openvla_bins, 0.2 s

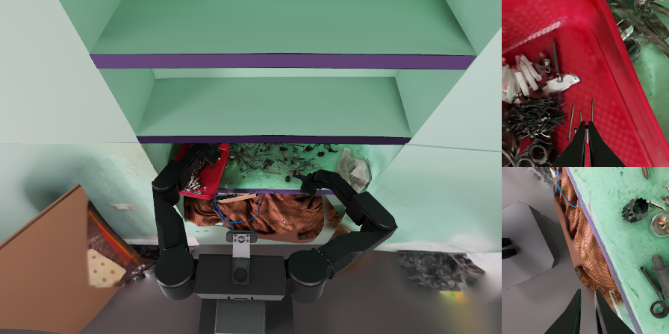R 259 115 1340, -33 38 87, 43 -76 49, 13. L -196 -38 1464, 18 33 93, 79 52 -33, 3. Camera 1258, 0 -54 -84

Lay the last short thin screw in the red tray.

128 128 128 128 128 128 35 128 130 131 128 128 128 0
